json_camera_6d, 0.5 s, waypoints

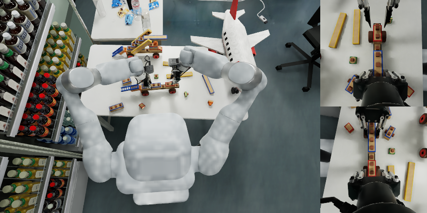R 76 -166 1208, -24 33 91, -10 -94 32, 41. L -61 -139 1247, 26 28 92, 9 94 -32, 31. Camera 1216, -1 -32 -95
{"right": {"position": [0.076, -0.166, 1.208], "rotation": [-0.965, 0.009, -0.261, -0.095, -0.943, 0.319], "gripper": 0.041}, "left": {"position": [-0.061, -0.139, 1.247], "rotation": [0.961, -0.167, -0.220, 0.092, 0.945, -0.315], "gripper": 0.031}}

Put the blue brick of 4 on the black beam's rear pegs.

{"right": {"position": [0.076, -0.166, 1.209], "rotation": [-0.963, 0.007, -0.268, -0.095, -0.943, 0.318], "gripper": 0.041}, "left": {"position": [-0.062, -0.140, 1.247], "rotation": [0.960, -0.174, -0.217, 0.098, 0.942, -0.322], "gripper": 0.047}}
